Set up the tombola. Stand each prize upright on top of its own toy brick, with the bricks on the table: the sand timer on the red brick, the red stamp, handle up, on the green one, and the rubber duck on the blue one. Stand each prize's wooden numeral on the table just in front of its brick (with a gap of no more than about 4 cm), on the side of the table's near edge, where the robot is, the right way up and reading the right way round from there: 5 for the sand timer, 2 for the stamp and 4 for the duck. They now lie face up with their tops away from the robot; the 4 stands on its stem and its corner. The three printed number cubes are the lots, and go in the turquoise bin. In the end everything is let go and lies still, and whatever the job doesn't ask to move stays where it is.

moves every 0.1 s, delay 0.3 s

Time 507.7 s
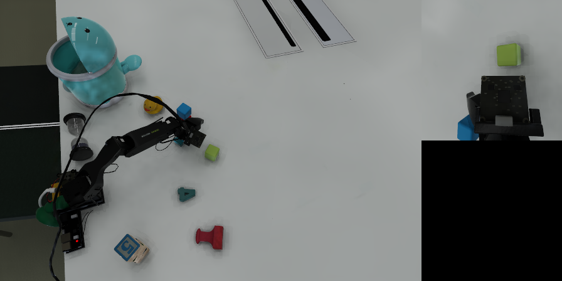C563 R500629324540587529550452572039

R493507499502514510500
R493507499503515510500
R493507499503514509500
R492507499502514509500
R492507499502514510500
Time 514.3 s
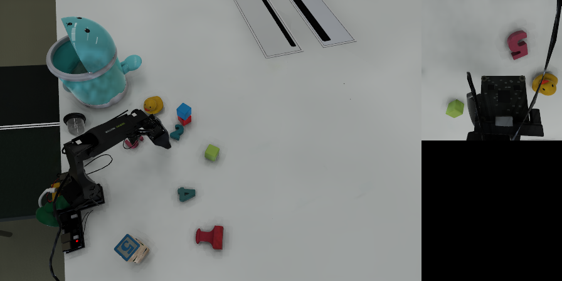C563 R481622318524594525558506419039

R501499502496482495500
R501499502496482495500
R501498502496483495500
R501498503496483494500
R501499503496482494500
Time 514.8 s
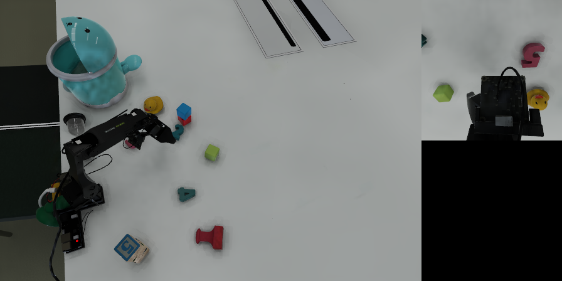C563 R482621319525593526582493443039

R501499502496483494500
R501499502496483495500
R501499502496483494500
R502499502496483494500
R502500502495483494500
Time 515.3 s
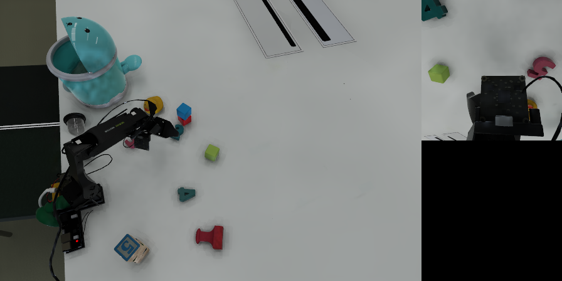C563 R482621320526593527595481475039

R502499501496484494500
R502500501495484494500
R503500501495483494500
R503500501495484494500
R502500501495484494500
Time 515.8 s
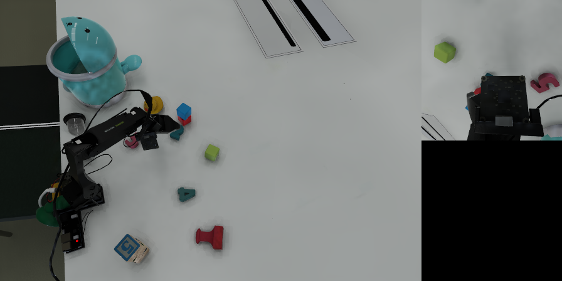C563 R483620320527592528594469510039

R502501501495484494500
R502501501496485494500
R502501501495484494500
R502501501495484494500
R503501501495485495500
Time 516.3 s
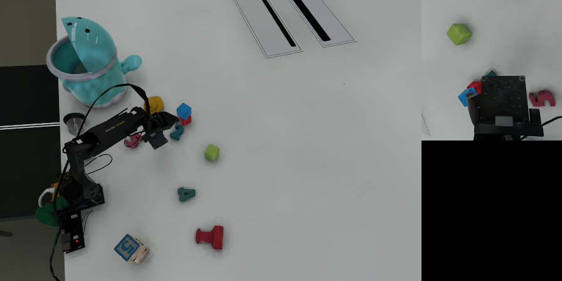C563 R483620322529591530581460543039

R503500501495484494500
R503500501495484494500
R502501500495485495500
R502501500495485494500
R503501500494485494500
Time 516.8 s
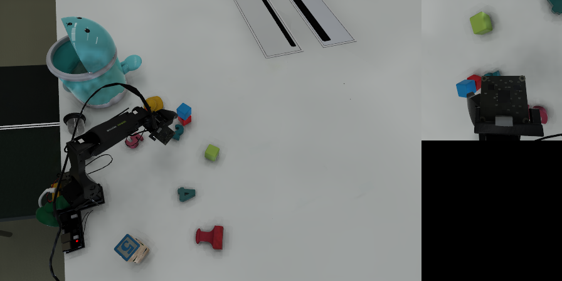C563 R484620323530590531557457570039

R503501501495485494500
R503501501495485494500
R503502501494484494500
R503502501495484494500
R503502500495485494500
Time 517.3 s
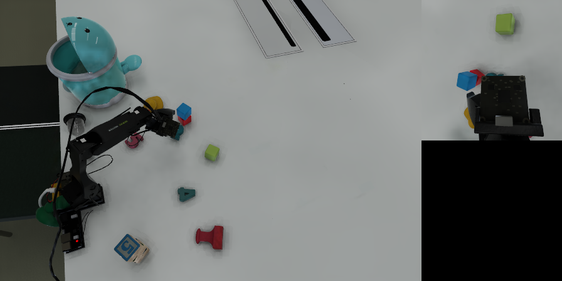C563 R484620323531590531526461588039

R503502501495485494500
R503502501495485494500
R503503501495485494500
R503503501495485494500
R503503501495484493500
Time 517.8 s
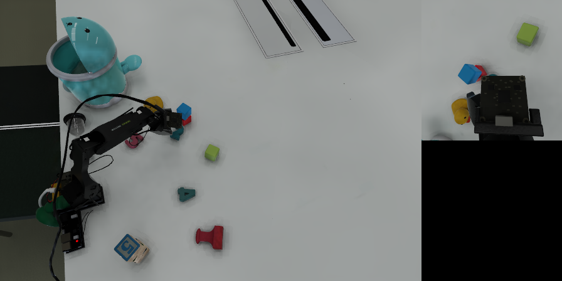C563 R485621324531590531492470595039

R503503501495484493500
R503504500494485494500
R502503501494485494500
R502503501494485494500
R502503501495484493500
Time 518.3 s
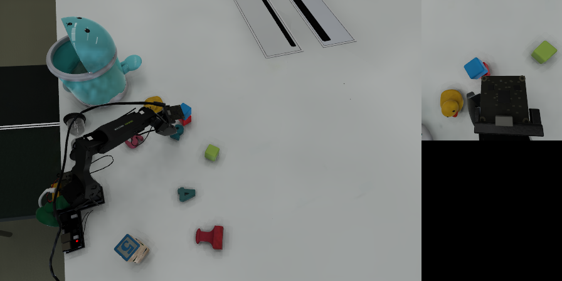C563 R485622325533589532459483589039

R502504501495484493500
R501504502494485494500
R501504502494484494500
R502502501497491496500
hold
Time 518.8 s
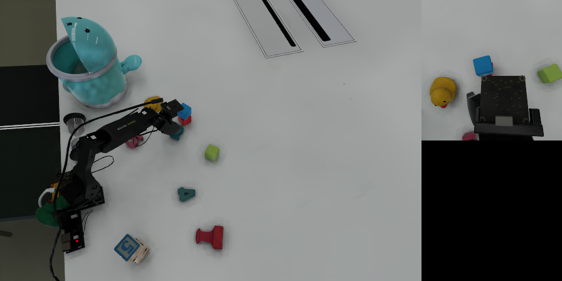C563 R486624326534588533432498573039

hold
hold
R503507502
R505513503500501501500
R505514503
R505512504
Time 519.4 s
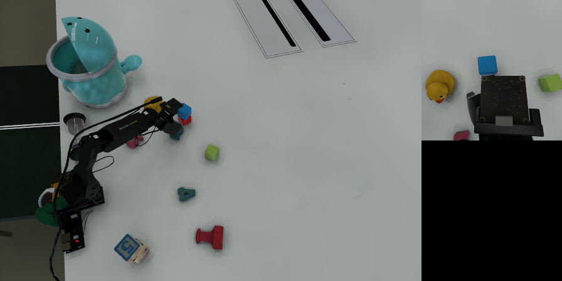C563 R487625327534587534426503567039

R503509502
R501509500
R500507499498500502460
R498506498497500503460
R500501499499500501468
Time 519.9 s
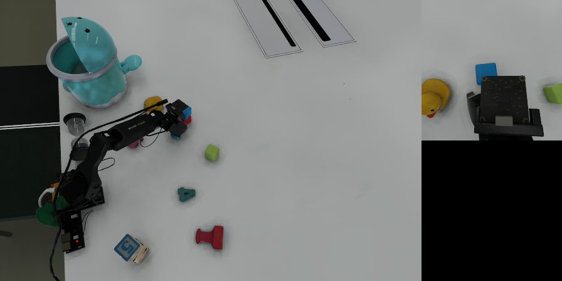C563 R489628329537585537426503567039

R500501499500500500476
R500501499500500500476
R500500499499500501476
R498487498
R498473497
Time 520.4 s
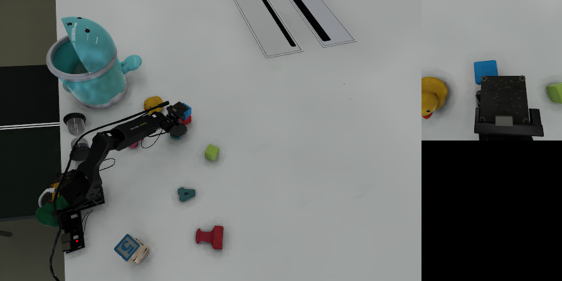C563 R489630329535587534426503567025

R500478500502500498490
R502492501503500497490
R501499500
hold
hold
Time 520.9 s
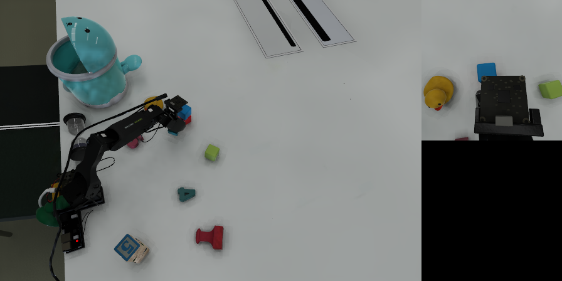C563 R488624328533588533426503567025

hold
R497500490500503500490
R493502480500506500490
R489504474500507501490
R487505475499507502490
R488504478499506502490
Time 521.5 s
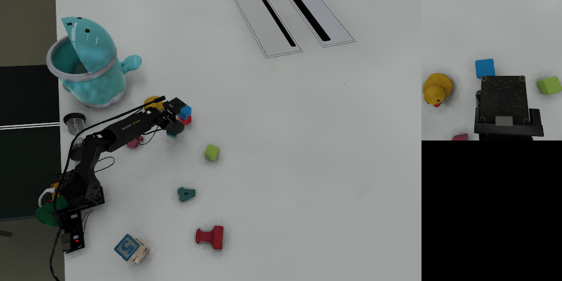C563 R487624324535588533428503570025

R491503483500505500490
R494505488500504500490
R495507491500503500490
R496507493
R497506494500502501490
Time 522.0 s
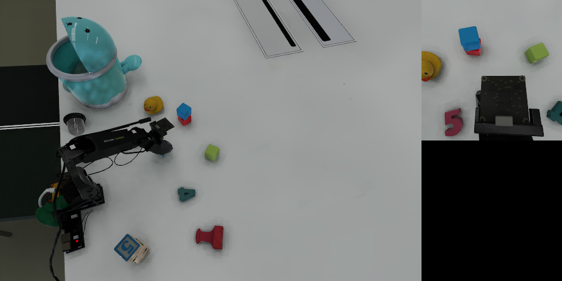C563 R482626314537588529435503576025

R497505495
R498503497
R500503499
R501504500
R500505499
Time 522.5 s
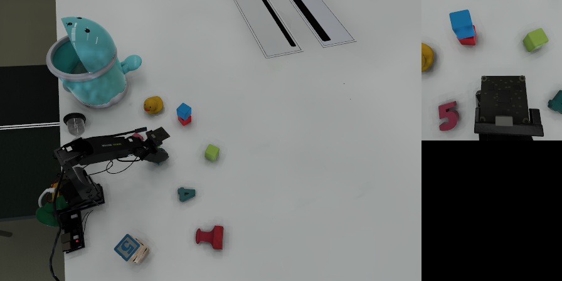C563 R480629311537589527437503577025

R499505499
R500503500500501501514
R500502500500501501512
R500502500500500500510
R500501499500501500505
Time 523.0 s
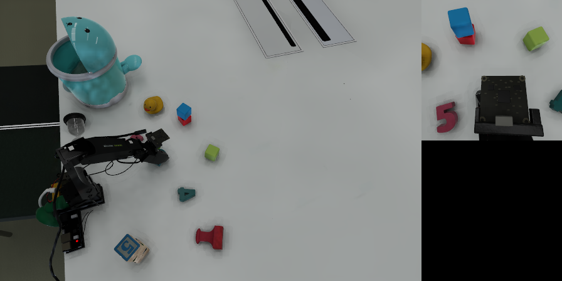C563 R480630312539588528437503577025

hold
hold
hold
hold
hold
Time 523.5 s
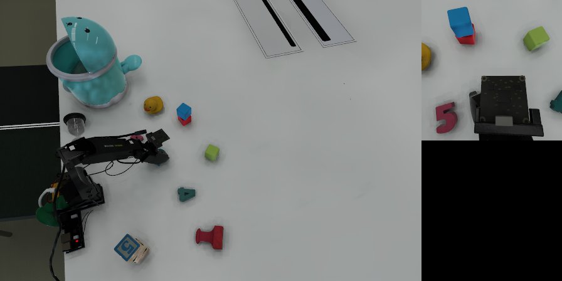C563 R480630311539588528437503578036

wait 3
R501500499500501500500
R502500497500503500500
R499492496
R496483496
R496479497497500504500
R496479497494499509500
R500486501493499510500
R502496504492498511500
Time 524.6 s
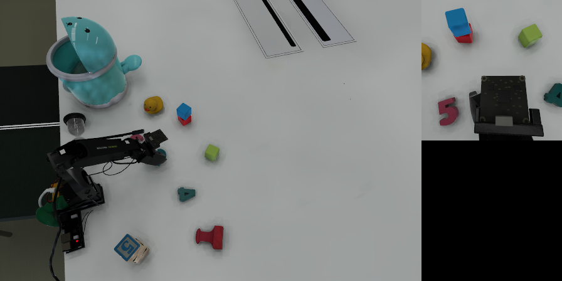C563 R478626309533591523439502579036

R502501504490498513500
R502501503490498514500
R502501503490498513500
R502502503490499513500
R503502503490499513500
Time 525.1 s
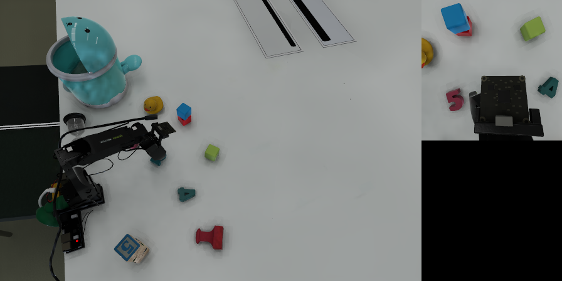C563 R478623309510599507439501579036

R502501504490498514500
R502501504491498513500
R503502504491498513500
R502501503495498507500
R501500503
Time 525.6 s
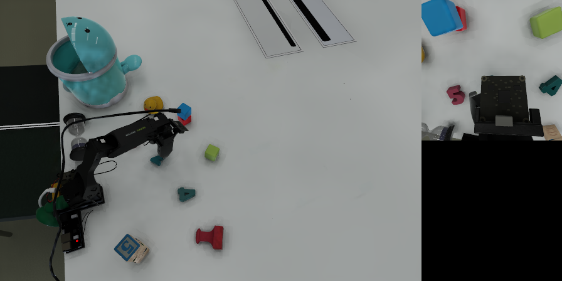C563 R479624310482597487438499579036

R499499501
hold
hold
hold
R499506502
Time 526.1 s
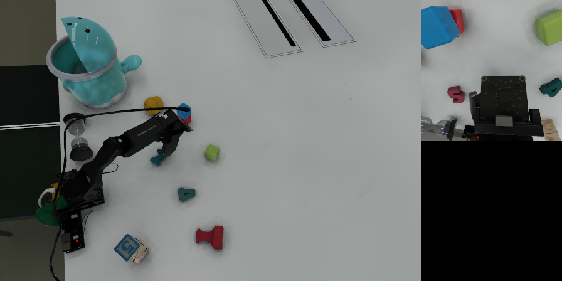C563 R480625310475595483438498579036

R499512502
R499513501
R499512500
R499509500
R499505500
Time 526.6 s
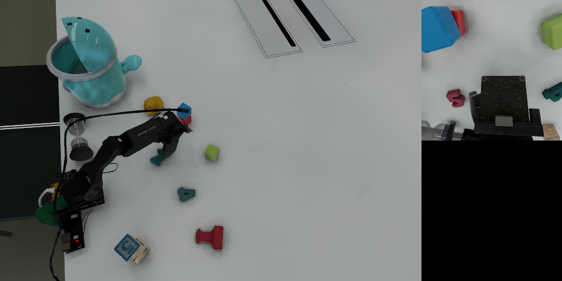C563 R480628311476596483437498578036

R499503500500500500464
R499502500500500500464
R500500501500499500472
R500500500500499500476
R500500500500500500475
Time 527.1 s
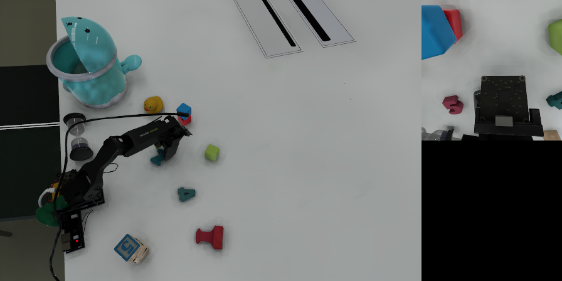C563 R479631311476595482437498578025

R500500500500500500475
R499486499
R497472498
R500480500
R501495501
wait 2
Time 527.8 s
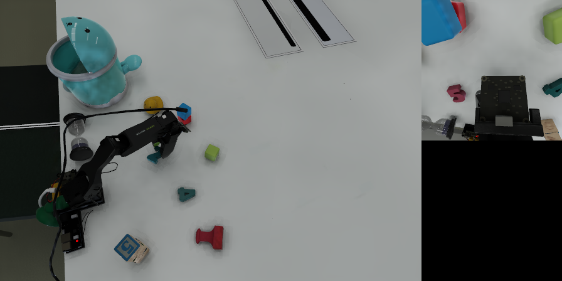C563 R479625310476595482437498578025

R504499500504504494490
R507499499508507488490
R507498498509508487490
R507498498508509487490
R508498498509508486490
R508499498509508486490
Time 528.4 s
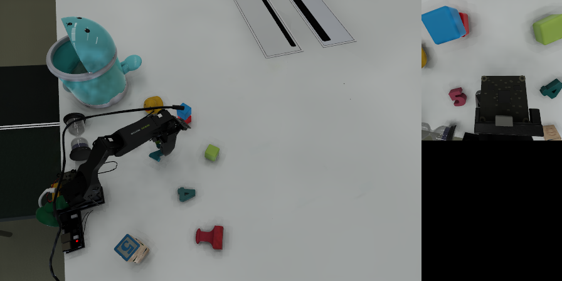C563 R480624311489599492440500580025

R507499498509509487490
R507498497509508487490
R508498497509508486490
R507498497509508487490
R507498497509508487490
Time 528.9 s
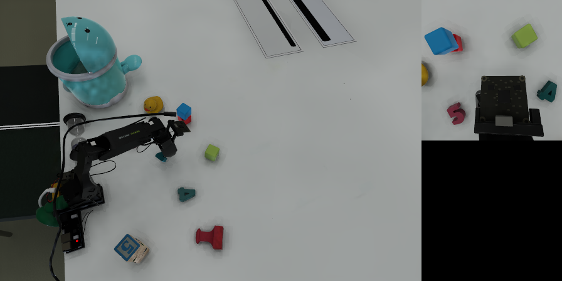C563 R485623311516598510451499587025

R508498497510508486490
R508498497510507486490
R507498497510507487490
R507498497510508487490
R508498496510507487490
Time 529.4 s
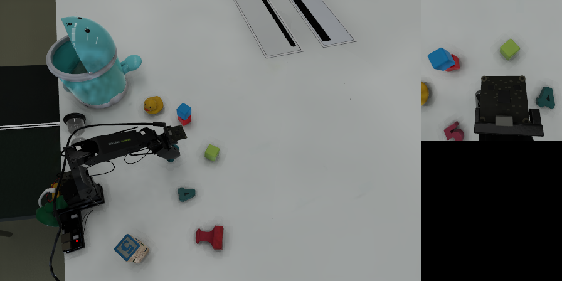C563 R489622311543587524462494592025

R508498496510507487490
R507498496510507487490
R507498496510507487490
R508498495510507486490
R507499495510506487490
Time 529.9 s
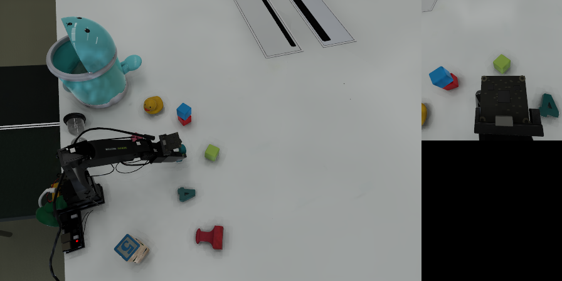C563 R493621310566567533469484594025

R507500495510506488490
R507501495510506487490
R507503495510506487490
R504507496505504493490
R502509497
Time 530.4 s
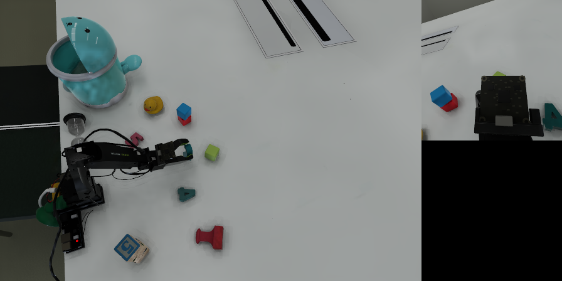C563 R497619309585537537472472592025

R502508497501502499490
R502507497502502498490
R501506497
R501505498
R501504498
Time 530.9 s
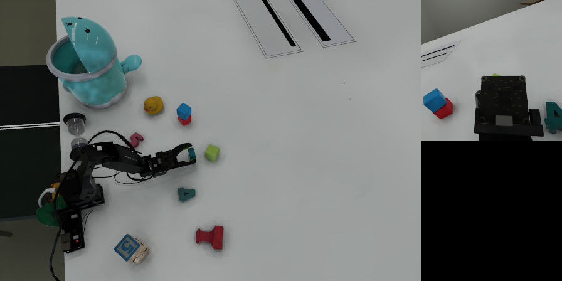C563 R498623308589528537472469591025

R501504498
R501504498500501501514
R501503498499501501512
R500502498499501501510
R500501498500501501505
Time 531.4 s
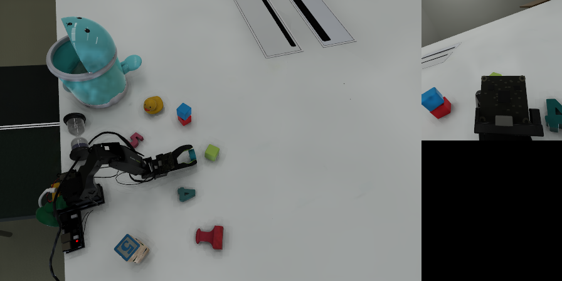C563 R498624308589525537471469591025

R501501498
R501501498
R501500498
hold
hold
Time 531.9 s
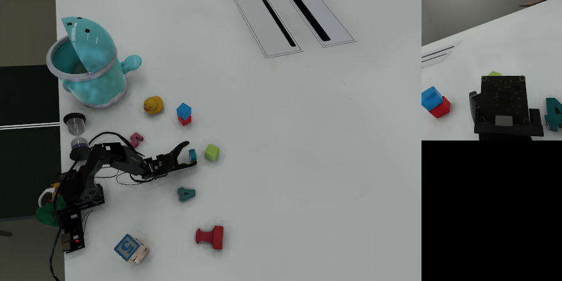C563 R498624308589527536472469591036

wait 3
R500500498500501500500
R501499496500502500500
R494494495
R486489494
R485483502496495502500
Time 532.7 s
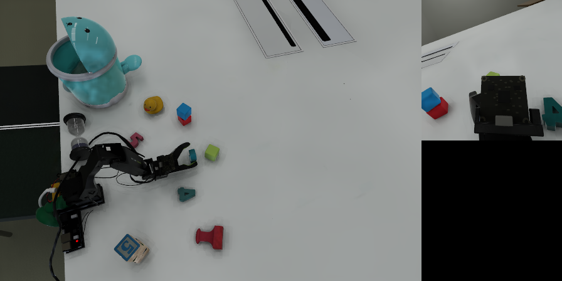C563 R499624307590527534475469592036

R486478509492490504500
R493478515490487503500
R498482519489486503500
R500485522490486502500
R500489522490486502500
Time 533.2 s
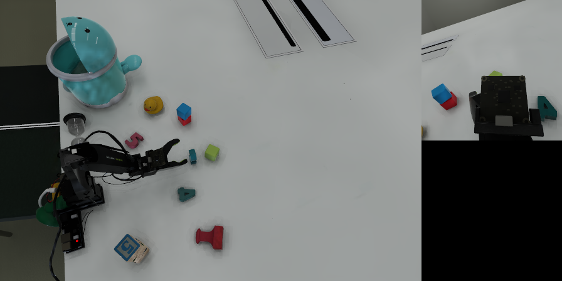C563 R492618308583541538470477592036

R499494521490486502500
R498497521490485503500
R496500521489485503500
R496499521489485502500
R495501520490486503500
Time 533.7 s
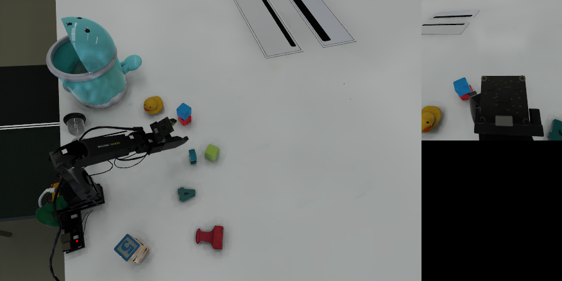C563 R492613318568556547448492585036

R495500517493488501500
R496501513493490501500
R498500508497494500500
R497501508498495500500
R496501509496493501500
